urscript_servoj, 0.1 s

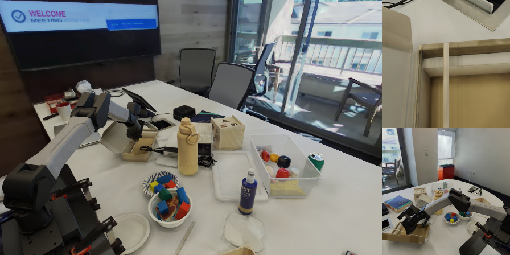R joints 39 169 131 -9 -8 3, 482 429 38, 44 54 -72, 66 -74 -14, 3. Camera 55 -509 633, 58 67 -46, 75 -66 -1
servoj([0.6877, 2.9464, 2.2852, -0.1492, -0.1312, 0.0607])
rq_move(246)

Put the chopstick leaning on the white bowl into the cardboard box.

servoj([0.6817, 2.9476, 2.2695, -0.1426, -0.1412, 0.0496])
rq_move(255)
